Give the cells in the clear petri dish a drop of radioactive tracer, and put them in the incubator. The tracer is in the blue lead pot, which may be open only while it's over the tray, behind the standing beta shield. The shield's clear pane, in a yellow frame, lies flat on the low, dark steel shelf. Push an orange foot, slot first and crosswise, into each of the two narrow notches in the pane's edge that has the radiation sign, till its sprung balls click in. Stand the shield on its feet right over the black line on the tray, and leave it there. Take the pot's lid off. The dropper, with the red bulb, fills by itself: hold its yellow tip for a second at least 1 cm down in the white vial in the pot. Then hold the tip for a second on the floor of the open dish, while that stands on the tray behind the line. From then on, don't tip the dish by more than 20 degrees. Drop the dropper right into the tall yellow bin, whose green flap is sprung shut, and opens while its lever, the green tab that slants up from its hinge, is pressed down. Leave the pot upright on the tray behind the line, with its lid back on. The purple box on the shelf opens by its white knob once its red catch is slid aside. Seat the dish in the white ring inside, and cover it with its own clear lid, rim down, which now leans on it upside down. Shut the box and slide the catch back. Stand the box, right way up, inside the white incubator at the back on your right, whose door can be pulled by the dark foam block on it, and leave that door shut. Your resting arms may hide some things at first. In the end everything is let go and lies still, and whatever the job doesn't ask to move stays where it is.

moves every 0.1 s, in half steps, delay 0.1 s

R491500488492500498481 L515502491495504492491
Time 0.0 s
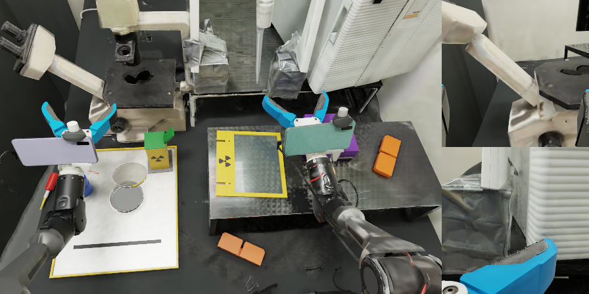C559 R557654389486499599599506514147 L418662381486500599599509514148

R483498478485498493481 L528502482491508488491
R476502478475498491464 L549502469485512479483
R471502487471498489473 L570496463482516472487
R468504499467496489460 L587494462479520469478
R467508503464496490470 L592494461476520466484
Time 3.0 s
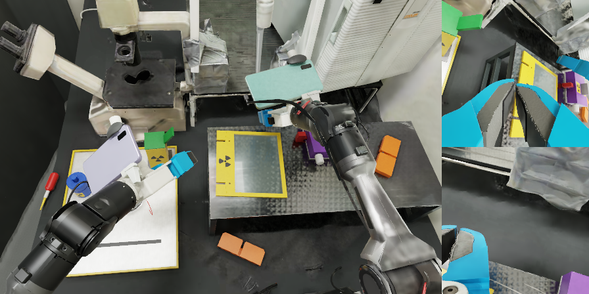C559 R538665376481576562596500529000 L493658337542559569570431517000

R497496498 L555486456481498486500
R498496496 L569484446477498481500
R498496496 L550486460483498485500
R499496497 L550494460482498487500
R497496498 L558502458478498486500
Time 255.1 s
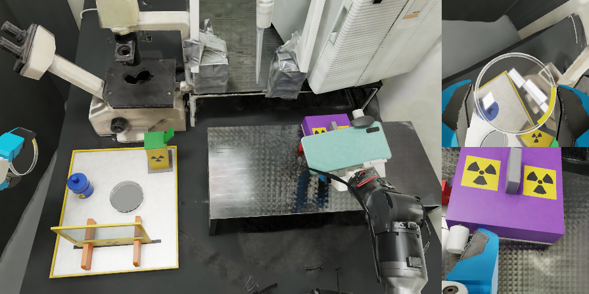C559 R574668343503573568598486511028 L394660339486571569536439570097

R497502501498500499488
R498502499498500499488
R500502500498500499490
R500502500498500499494
R500502500500498500494
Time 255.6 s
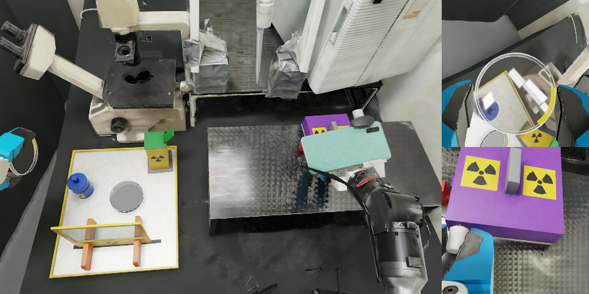C559 R574668343503573568598486511017 L394660339486571569536439570097

R507482500499500497494
R512462500499498494504
R522444502500500493500
R530438504499500490500
R539442505500500488500
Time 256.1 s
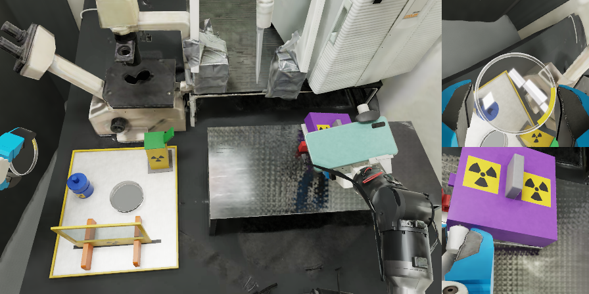C559 R576662343504573569598483511017 L394660339486571569536439570097

R544444506499500486500
R550450507502500482500
R556454509500500481500
R561460507501500479500
R567464509500500477500
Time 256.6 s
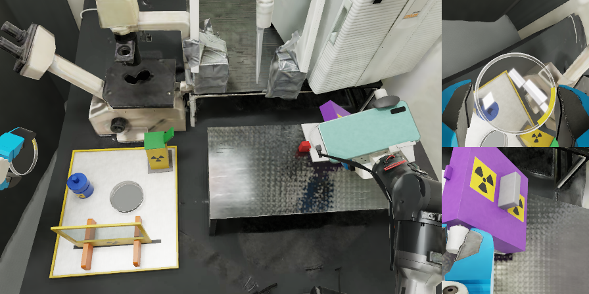C559 R585652344512571570596474511017 L394660339486571569536439570097

R567474509500500477500
R569480510500500477500
R568488511500502477500
R562494510499502478500
R551498508500500481500
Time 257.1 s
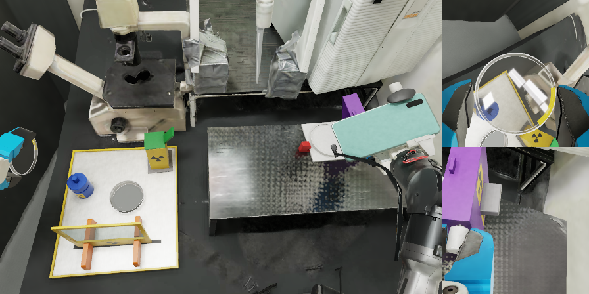C559 R597647346521567571591460510017 L394660339486571569536439570097

R547502508501500484500
R541504506499500486500
R531506507500500488500
R525506506499500490500
R522506506499500490500
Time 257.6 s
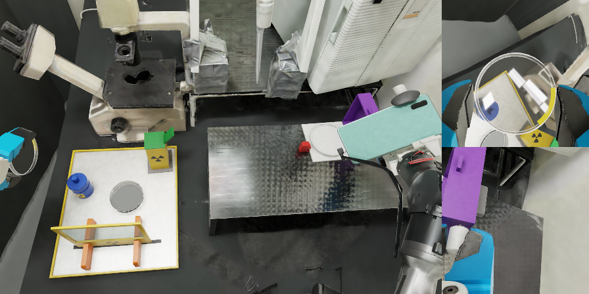C559 R605647347528564572587451509017 L394660339486571569536439570097

R523506505498500492500
R523506505499500490500
R520506505498500492500
R514504504499500494500
R510504504
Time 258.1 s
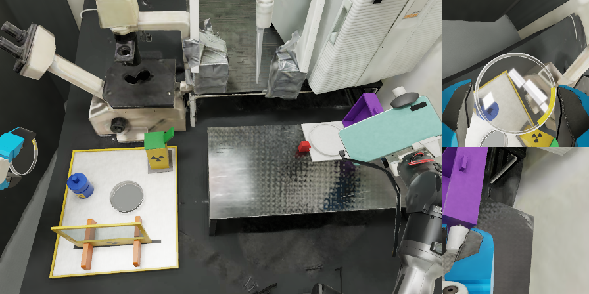C559 R608647347531562572584447509017 L394660339486571569536439570097

R508504502
R508504502
R506502501
R506502501
R505502503
R505502503
R505502503
R505502503
R505502503
R505502503
R503502502
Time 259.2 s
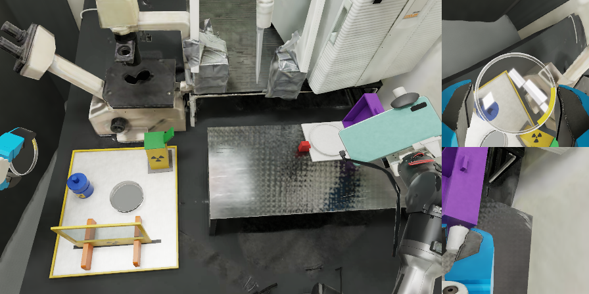C559 R609648347532562572584447509017 L394660339486571569536439570097

hold
hold
hold
R500502500498500499528
R500502500500500500528
R500500500500500500517
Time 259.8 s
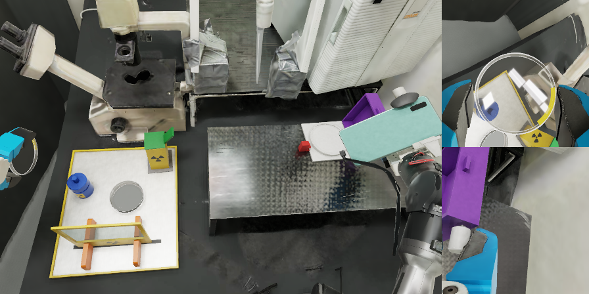C559 R610648347532562571584446509035 L394660339486571569536439570097

hold
hold
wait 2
R487482490
R475464480
R449466476498494503506
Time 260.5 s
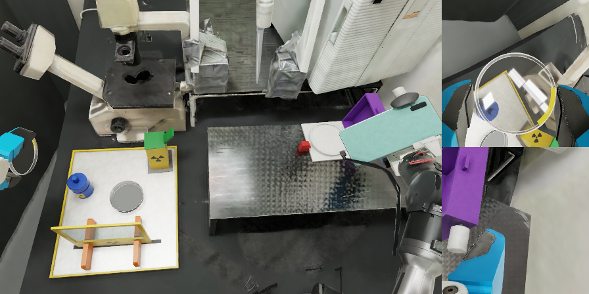C559 R610648347532562571584446509044 L394660339486571569536439570097

R426472476498488508506
R429484478496486507500
R423498483495484509510
R417510489494482510510
R411516492493480512505
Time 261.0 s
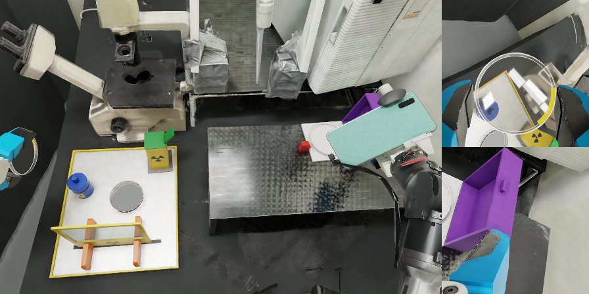C559 R596644345523566572584449519056 L394660339486571569536439570097

R437508492495486509500
R435508491496486510509
R425510492495484511509
R412514490494480513505
R432512489494484510500
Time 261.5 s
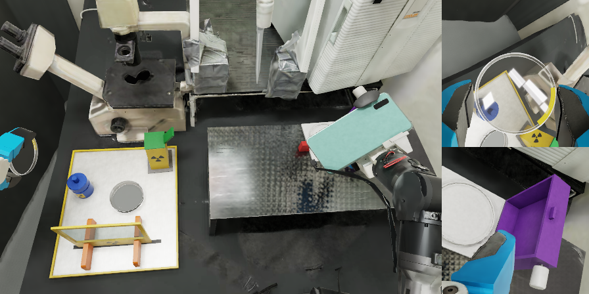C559 R582647345511570571584455532066 L394660339486571569536439570097

R430512488494484510509
R420516488493482512509
R407518490492480514505
R432516489493486512500
R430520488491486511509
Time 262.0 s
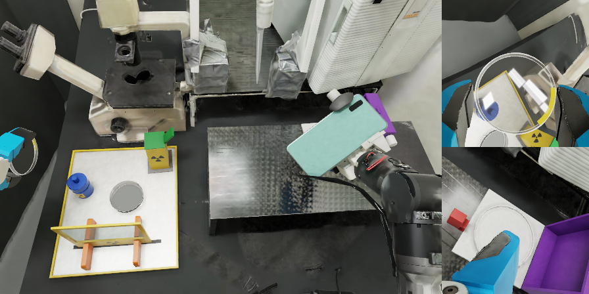C559 R567650344497572569581461544075 L394660339486571569536439570097

R423522488490484513509
R409526488487480513505
R435522488489486510500
R430520488489486510509
R421518487491484511509
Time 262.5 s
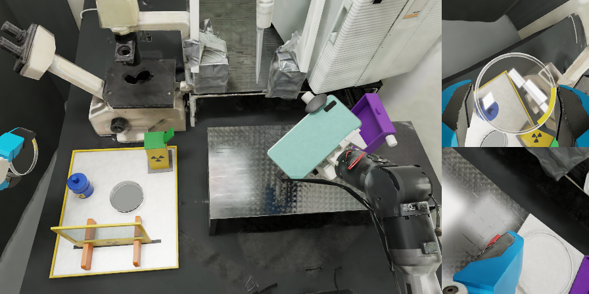C559 R554653344486575564577468555086 L394660339486571569536439570097

R410520487490480513500
R434512490492486509500
R431512490492486509509
R422512490493486512509
R410512489493484512500
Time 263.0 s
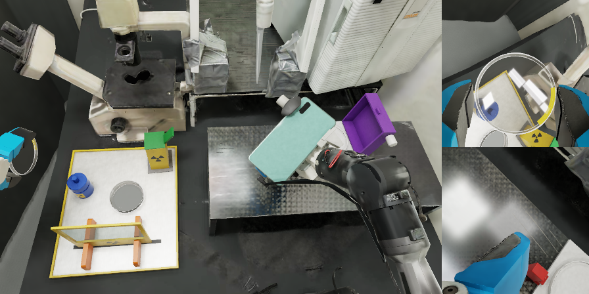C559 R540658342475578557571474565098 L394660339486571569536439570097

R430506492494488510500
R431508490494488510508
R423506488493486512508
R410508487493484512505
R427504488494488510500
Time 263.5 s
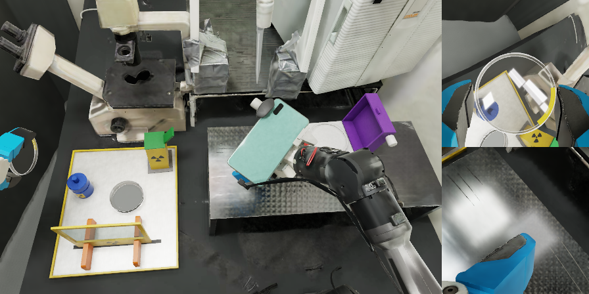C559 R527661340467579552565480573107 L394660339486571569536439570097

R428504487494490510507
R422506485494488510507
R409508484493486512500
R430504488494490510500
R430504485494490510500
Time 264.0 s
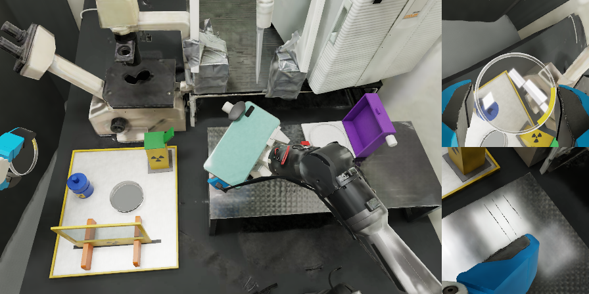C559 R511664338458579544557486581114 L394660339486571569536439570097

R423504483494488510500
R410506482492486509500
R431504483493490507500
R431504483495490509500
R423504481494490510500
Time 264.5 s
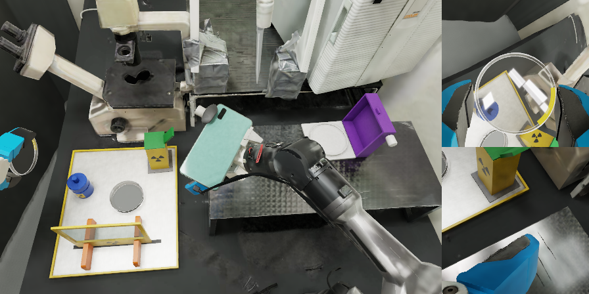C559 R497667336452579537550491586114 L394660339486571569536439570097

R410506478494488510500
R432502481495492509500
R433502480495492509500
R430502480495492509500
R429502482494492510500
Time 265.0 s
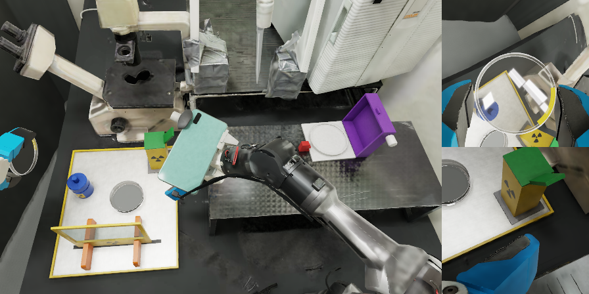C559 R484670333446579531543494590114 L394660339486571569536439570097

R445500483495494509500
R454498483496496507500
R459496487497496505500
R459496487496496507500
R470496488497498505500
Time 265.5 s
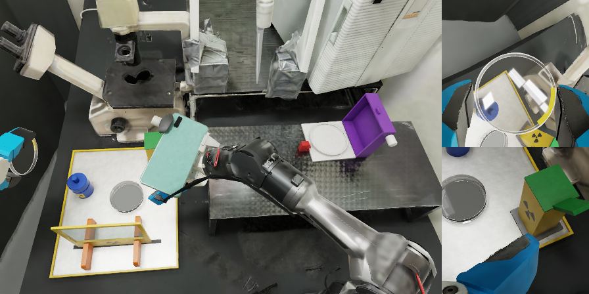C559 R474672331443578527539497592114 L394660339486571569536439570097

R474494489497498505500
R477492488497498505500
R476492490497498505500
R476494490497498505500
R474494489497498505500
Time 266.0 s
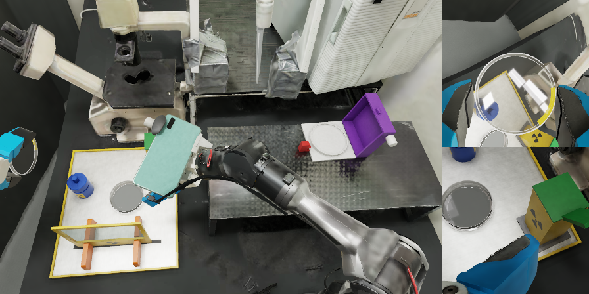C559 R471673330442577525538498593114 L394660339486571569536439570097

R475494487
R480492490
R486490492
R491490495
R493490493
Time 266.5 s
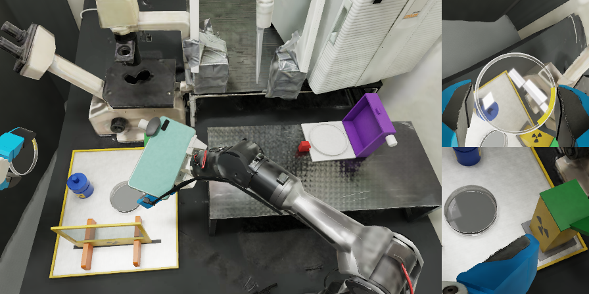C559 R468674329441577524536499593114 L394660339486571569536439570097

R493490493
R493490493
R494490494
R494492494
R494492494
R496492495
R496494495
R496494495
R496494495
R496494495
R496494495
R496494495
R496494495
R498494496
R497494498
R498496499
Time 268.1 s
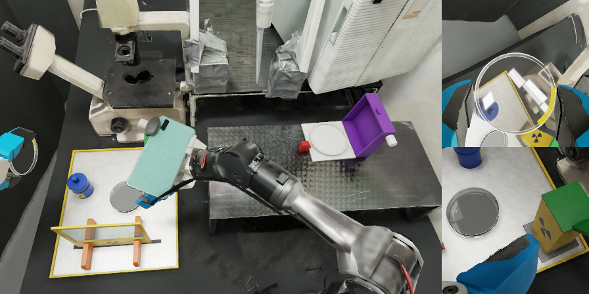C559 R467673329440577524537500593114 L394660339486571569536439570097

R498496499
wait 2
R486516501
R470536503498500499500
R455556505498500496500
R449570506497500493500
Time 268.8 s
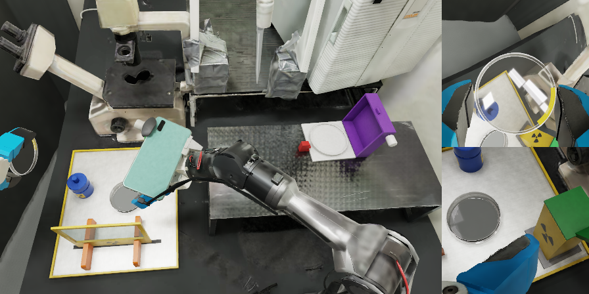C559 R464675329440576523537500593114 L394660339486571569536439570097

R458560507499500494500
R458558512500502496500
R454558514500502496500
R457554513
R457558513500500496500
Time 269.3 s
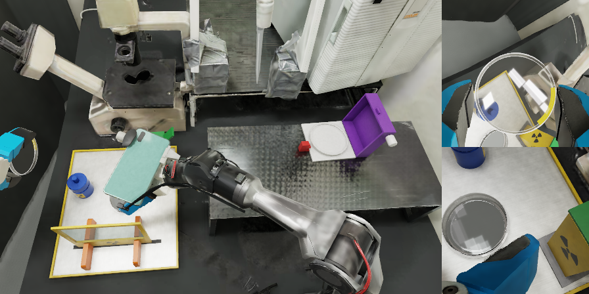C559 R454689329443579522537502593114 L394660339486571569536439570097

R459558513
R467548512502500497500
R477544511
R482538510
R488528509
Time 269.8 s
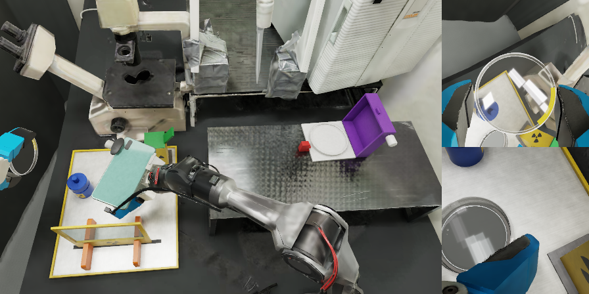C559 R446700331444580521538502593114 L394660339486571569536439570097

R492526509
R494524506
R497524505
R499522502
R500524500
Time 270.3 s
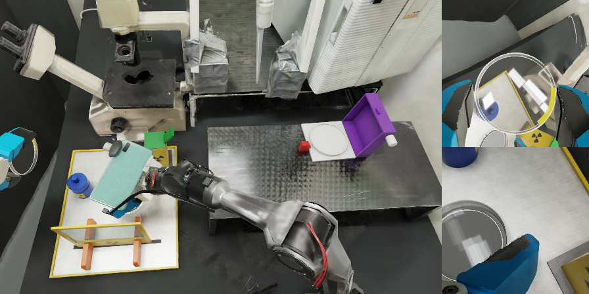C559 R444704332444580522538501592114 L394660339486571569536439570097

R501526498
R501528498
R504528498
R505522496
R508518495
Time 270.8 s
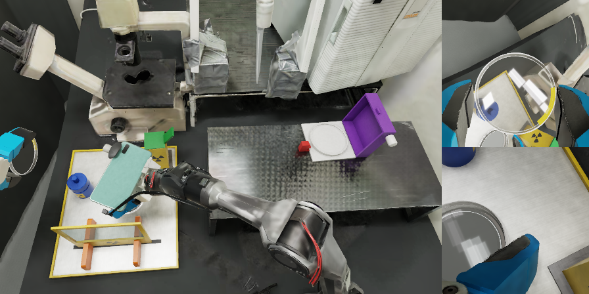C559 R443707333444579523538501592114 L394660339486571569536439570097

R508514495500498496495
R508512495500498496495
R508512495500498496494
R509512496500498496494
R508512498500500496494
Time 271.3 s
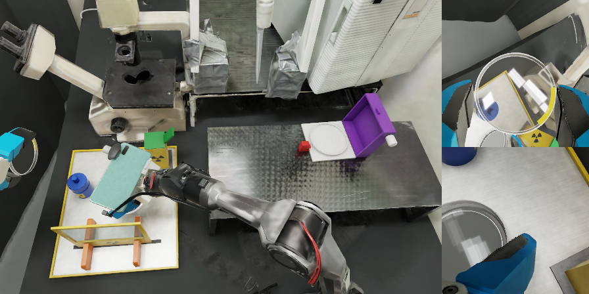C559 R443707333444580522538501592108 L394660339486571569536439570097

R508512498500500496494
R508510498500498496494
R508510498500498496494
R508508498499498497494
R509508501500498496494
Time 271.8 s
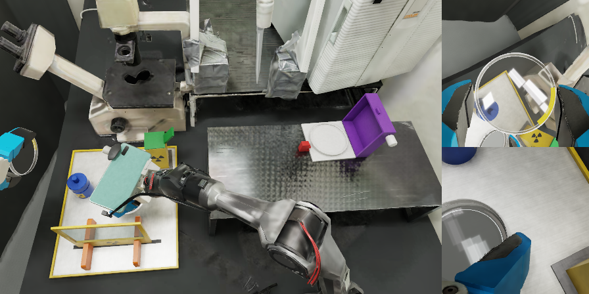C559 R443708332444580522539501592097 L394660339486571569536439570097

R510508499500498496494
R508508498499498497494
R508510498499498497494
R508508498499498497494
R508510498499500497494
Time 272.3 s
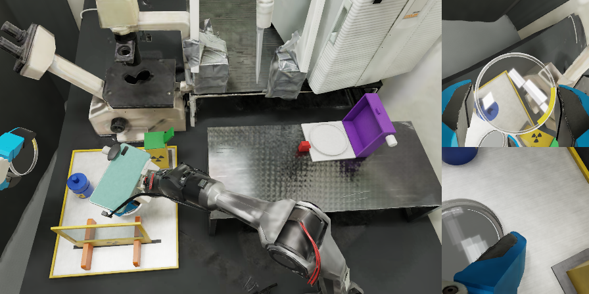C559 R442708332444580522538501593089 L394660339486571569536439570097

R508510498500500496495
R508510498500500496495
R509508501500500496507
R511508502
R510510499
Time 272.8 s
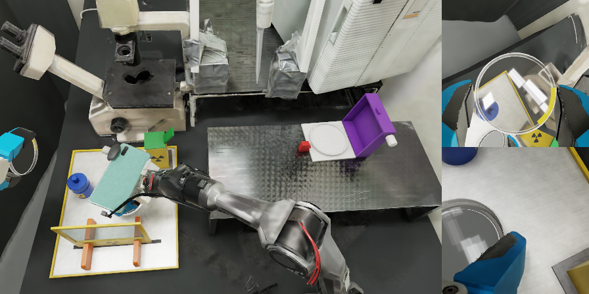C559 R442708332444580522538501592088 L394660339486571569536439570097

R510510499
R510508499
R510508499
R510510499
R510510499
R510508499
R510508499
R510508499
R510510499
R510510499
R510488499
R510468499
R516444501
R518420504500502500500
R541400513500508504500
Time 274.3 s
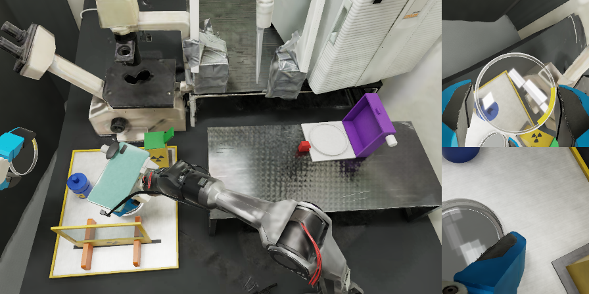C559 R444704331446581521538501593088 L394660339486571569536439570097

R563390520499514506500
R586392527498520503500
R597398529497522501500
R608410527497524501500
R613416527497524501500
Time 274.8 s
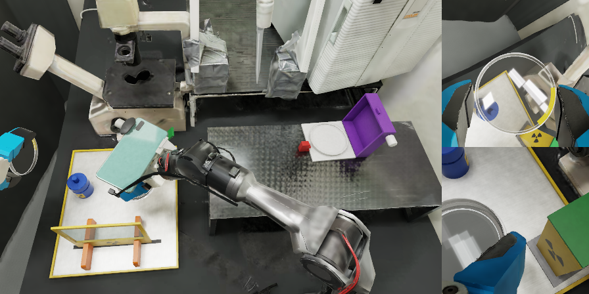C559 R455683334445580526547504588088 L394660339486571569536439570097

R615420531498526499500
R620428529498526499500
R613444527499526497500
R603452528499524497500
R593462524499522497500
